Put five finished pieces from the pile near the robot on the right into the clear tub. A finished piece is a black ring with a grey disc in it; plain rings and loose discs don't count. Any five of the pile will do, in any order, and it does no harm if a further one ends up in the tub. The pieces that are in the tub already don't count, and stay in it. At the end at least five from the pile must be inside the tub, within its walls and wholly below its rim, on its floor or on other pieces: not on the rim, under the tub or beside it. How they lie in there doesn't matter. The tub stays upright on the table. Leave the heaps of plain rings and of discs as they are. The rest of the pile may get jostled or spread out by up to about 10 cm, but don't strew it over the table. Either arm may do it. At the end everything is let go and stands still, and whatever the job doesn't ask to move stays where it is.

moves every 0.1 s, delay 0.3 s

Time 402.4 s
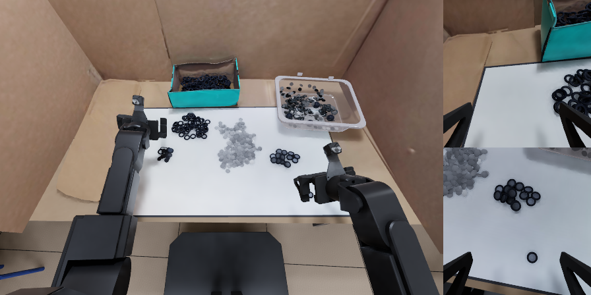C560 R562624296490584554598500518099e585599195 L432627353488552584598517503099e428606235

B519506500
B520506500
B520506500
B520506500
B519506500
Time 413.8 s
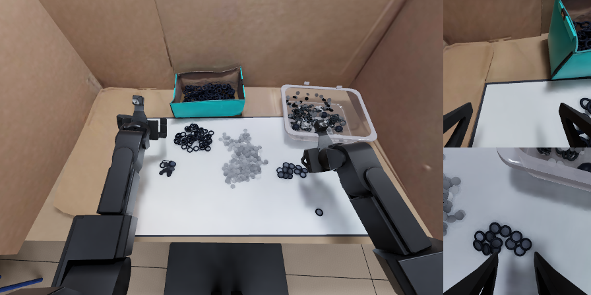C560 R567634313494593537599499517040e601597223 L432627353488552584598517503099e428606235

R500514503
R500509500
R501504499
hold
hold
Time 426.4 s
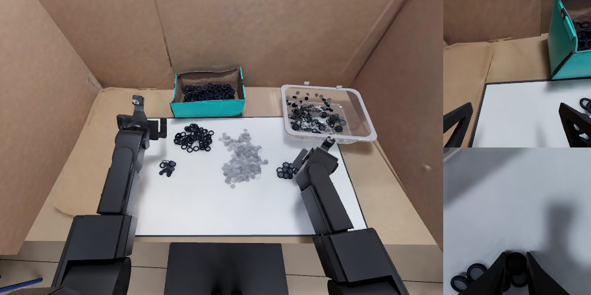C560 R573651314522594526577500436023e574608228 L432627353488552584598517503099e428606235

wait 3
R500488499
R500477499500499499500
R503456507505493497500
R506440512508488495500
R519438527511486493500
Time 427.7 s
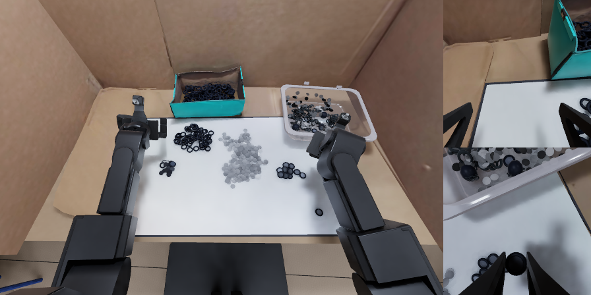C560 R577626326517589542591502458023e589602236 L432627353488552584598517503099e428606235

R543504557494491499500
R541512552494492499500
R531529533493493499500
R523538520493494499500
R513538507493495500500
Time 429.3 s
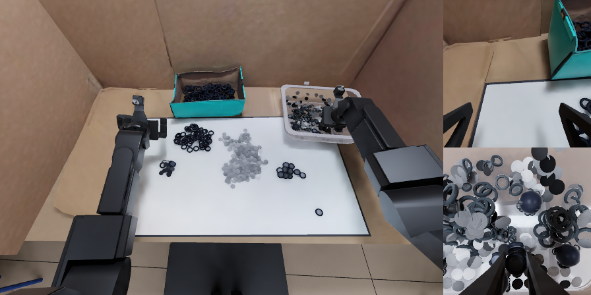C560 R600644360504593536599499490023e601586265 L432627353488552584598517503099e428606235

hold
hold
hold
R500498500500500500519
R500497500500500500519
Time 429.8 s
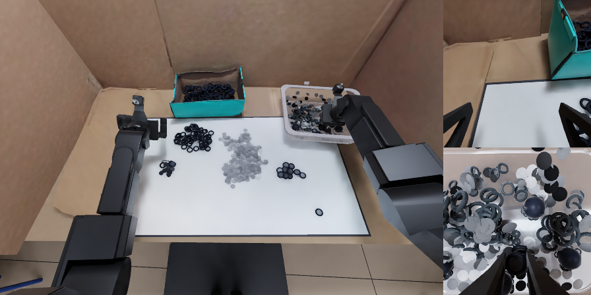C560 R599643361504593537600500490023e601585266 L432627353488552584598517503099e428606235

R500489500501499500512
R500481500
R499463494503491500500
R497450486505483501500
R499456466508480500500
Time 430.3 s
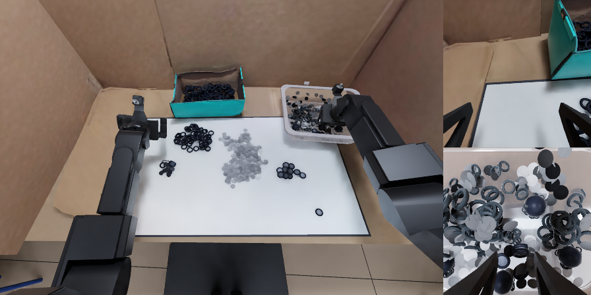C560 R597641361503593536600500492041e603585264 L432627353488552584598517503099e428606235

R495469451508479499500
R484488439506477500500
R479494440507476500500
R482494440503476498500
R482494439499476497500
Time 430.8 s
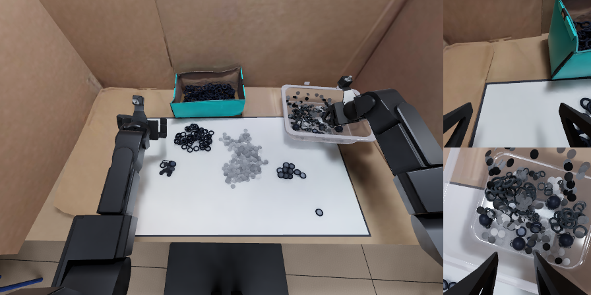C560 R590625348487590542597502525041e612584251 L432627353488552584598517503099e428606235

R480498444498475495500
R477505444495474494500
R475521456494476494500
R477531469494478495500
R483536484494483496500
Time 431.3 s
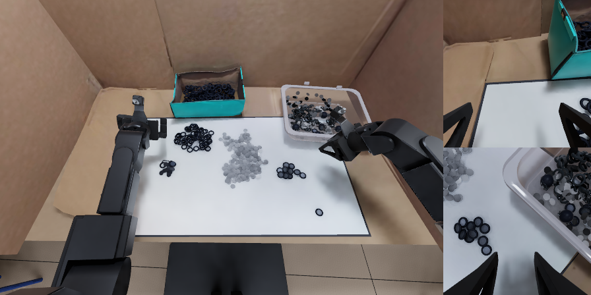C560 R578625320472590534576499565041e621579233 L432627353488552584598517503099e428606235

R491535499496489496500
R492527507498495499500
R493524505
R498518502
R498511502
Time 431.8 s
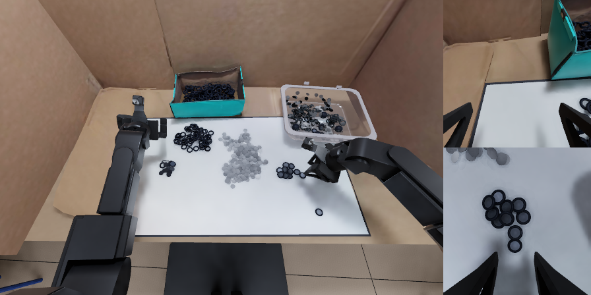C560 R567642310471594518550499587041e620580236 L432627353488552584598517503099e428606235

R500504502
R500500502
hold
hold
hold
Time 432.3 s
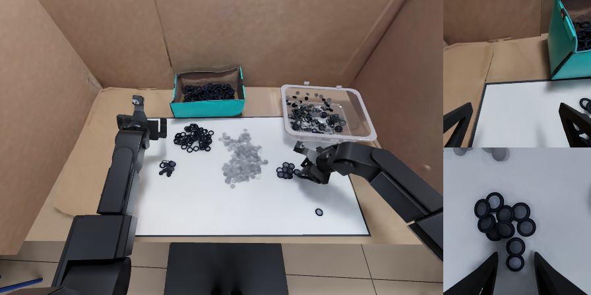C560 R566647311471594517550500586041e617582239 L432627353488552584598517503099e428606235

R501499501
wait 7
R498502500
R497505501
R495507501
R495507501
R497505500
R498504500
R498502500
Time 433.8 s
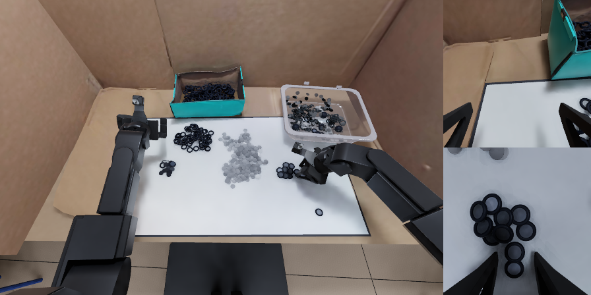C560 R565650311471594517550500587041e616583239 L432627353488552584598517503099e428606235

hold
hold
hold
hold
R499499500500500500495
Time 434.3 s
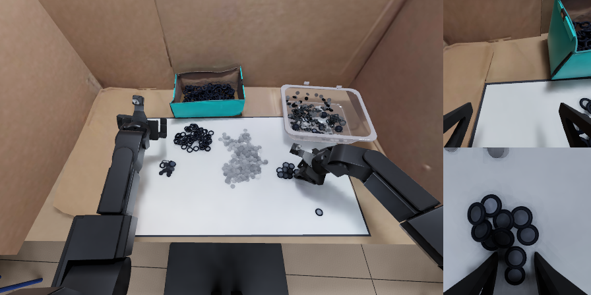C560 R565651311471594517550500587041e616584240 L432627353488552584598517503099e428606235

R499499500500500500495
R499499500500500500492
R500499500500500500492
R500499499500500500492
R501499500500500500492
R501499499500500500492
R501499500500500500492
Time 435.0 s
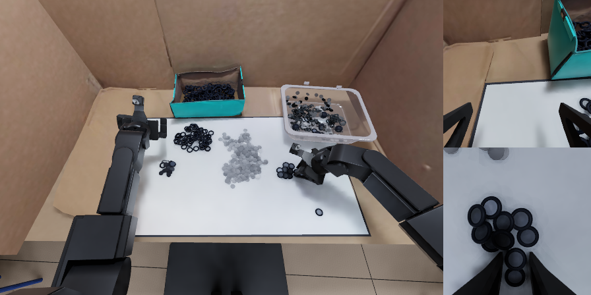C560 R565651311471594517550500586028e615584240 L432627353488552584598517503099e428606235

R501499499500500500492
R501499499500500499495
R501499499500500499495
R500499499500500500506
hold
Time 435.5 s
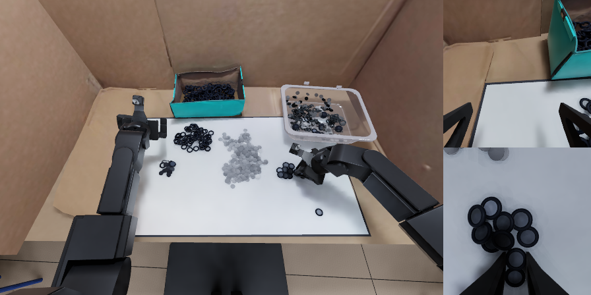C560 R565651311471594517550500586022e615584240 L432627353488552584598517503099e428606235

hold
hold
R500489500
R501479500501501500500
R501460504503509503500
R507446505505517504500
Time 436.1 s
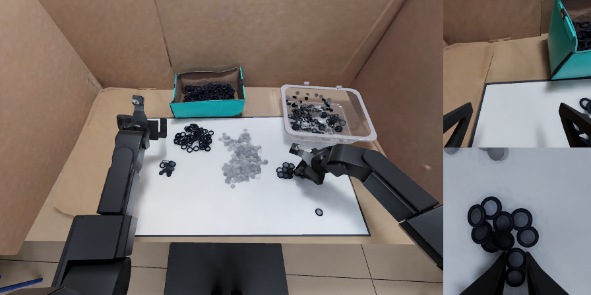C560 R565651311472595516550500586022e616584239 L432627353488552584598517503099e428606235

R516444515507520505500
R520447525507521506500
R531462539507522505500
R535475546507522505500
R538487553504525504500
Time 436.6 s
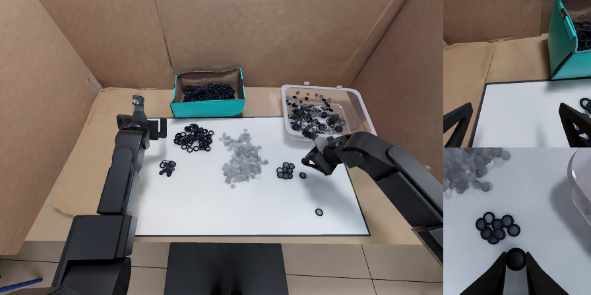C560 R569630318473591530574500567022e617584235 L432627353488552584598517503099e428606235

R537494555501525503500
R534500553497524501500
R537500553495524500500
R533508548495523501500
R529519541495521501500
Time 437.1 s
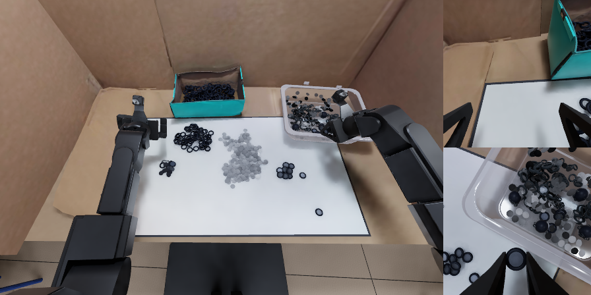C560 R585624339485589544593499535022e614585242 L432627353488552584598517503099e428606235

R518533525494518501500
R510538514494515501500
R501535505495509502500
R500529502496506501500
R501518502498503500500
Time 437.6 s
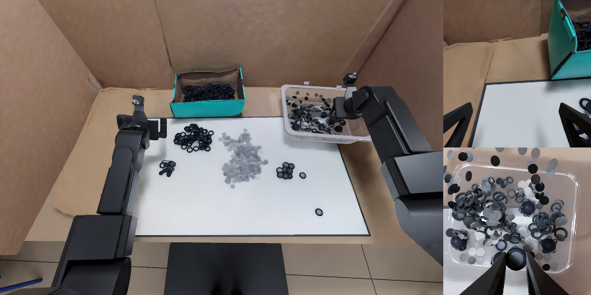C560 R601633359503592540600499496022e605585261 L432627353488552584598517503099e428606235

R499511502
R499504503
R498500503
R497497504
R497496504
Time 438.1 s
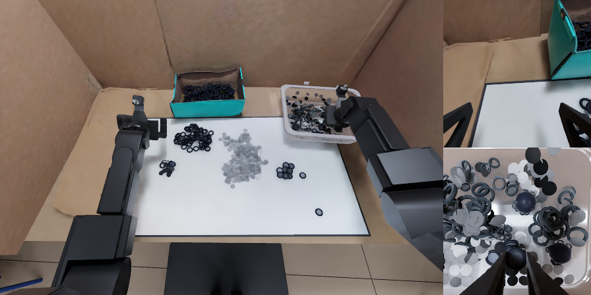C560 R601643359504593537600499491022e601586264 L432627353488552584598517503099e428606235

R497496504
R498497503
hold
hold
hold
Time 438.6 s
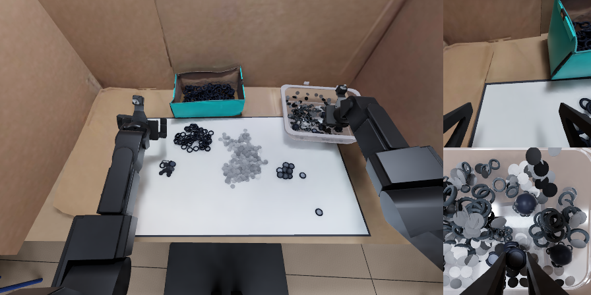C560 R601643360504593537600499491022e601586265 L432627353488552584598517503099e428606235

hold
R499498500500500500519
R499497500500500500519
R499489500501500500512
R499482500
R500464498503499500500
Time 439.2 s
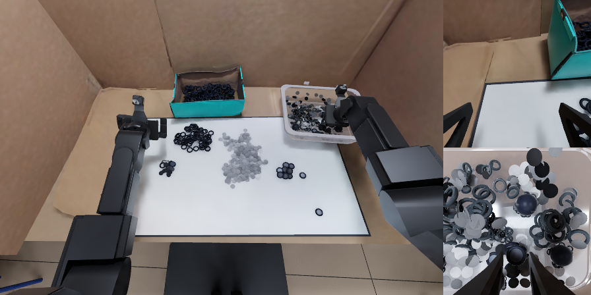C560 R601643360504593537600499491039e601586265 L432627353488552584598517503099e428606235

R503451494504498500500
R505446480507496500500
R509451464507496498500
R504470447507495498500
R497480442508493499500
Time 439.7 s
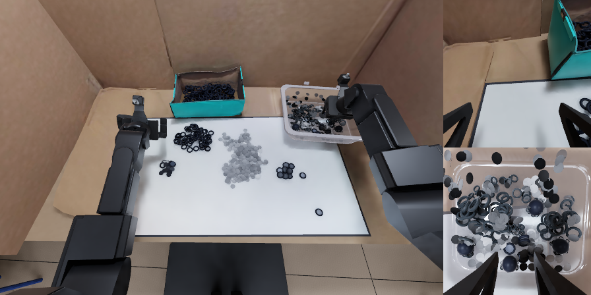C560 R597629359501592538600501494040e603586261 L432627353488552584598517503099e428606235

R497490440506494499500
R499492444506495498500e521491439
R500491454506495498500e519487449
R501493459504495497500
R501493472502498499500
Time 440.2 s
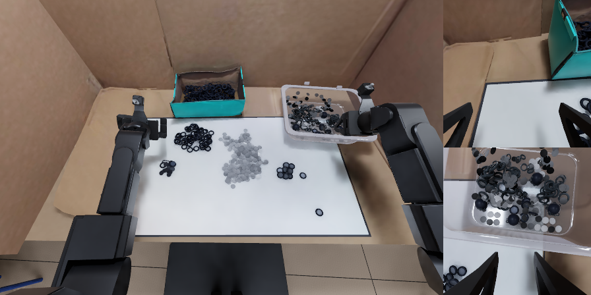C560 R595620335497588548600502503040e611589236 L432627353488552584598517503099e428606235

R500495479501498500500
R504493490
R506496493
R505496496
R505496496
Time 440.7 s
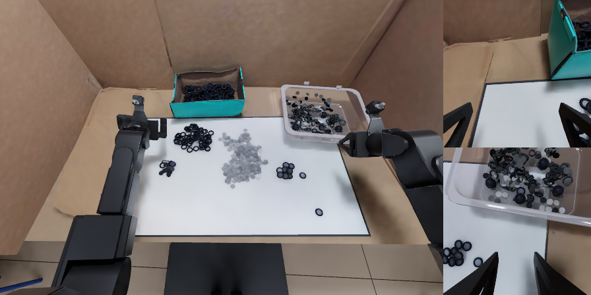C560 R593618321495585553600501508040e615586221 L432627353488552584598517503099e428606235

R505496496
R505496496
R504498496
R502499497
hold
hold
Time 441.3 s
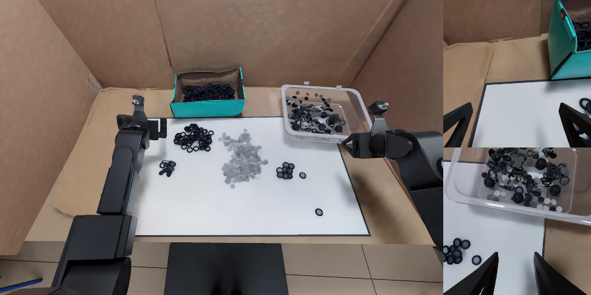C560 R594618321495585553600500509040e616586219 L432627353488552584598517503099e428606235

hold
hold
hold
hold
hold
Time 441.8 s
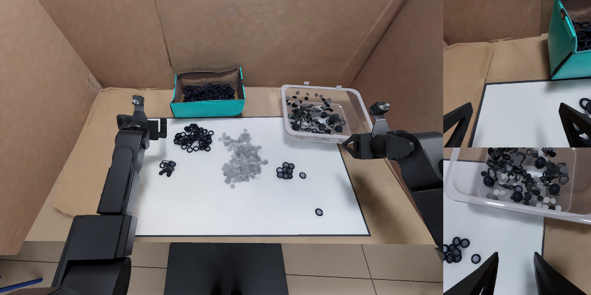C560 R595618320495585552600500509040e616585219 L432627353488552584598517503099e428606235

hold
hold
hold
hold
hold
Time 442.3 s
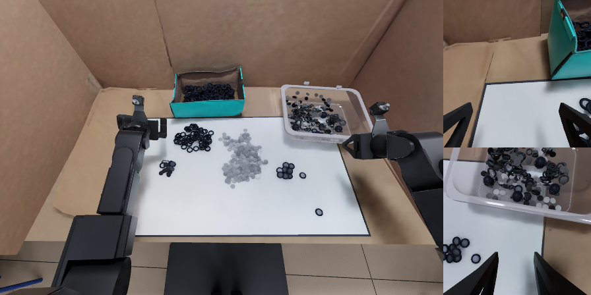C560 R595618320495585552600500509040e616585219 L432627353488552584598517503099e428606235

hold
hold
hold
hold
hold
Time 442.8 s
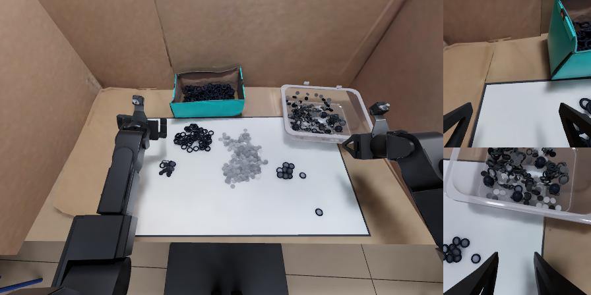C560 R595618320495585552600500509040e616585219 L432627353488552584598517503099e428606235

done
